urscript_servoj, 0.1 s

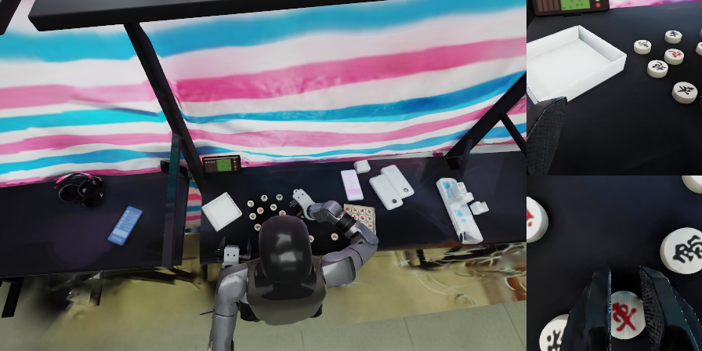R joints -39 -48 35 -11 68 64 -14, 285 -102 12, 40 31 -86, 60 -80 -1, 16. L joints 53 19 -8 -41 -6 -7 -2, 164 147 79, 95 -13 -29, -15 -99 -3, 82. Camera -112 50 1071, 47 -1 -88, -6 -100 -2
servoj([-0.6815, -0.8299, 0.6086, -0.2007, 1.1905, 1.1155, -0.2428]) # right
rq_move(206) # right
servoj([0.9227, 0.3274, -0.1421, -0.7175, -0.1129, -0.1178, -0.0376]) # left
rq_move(0) # left

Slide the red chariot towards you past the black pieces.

servoj([-0.6279, -0.8782, 0.5746, -0.2714, 1.2194, 1.1117, -0.2642]) # right
rq_move(207) # right
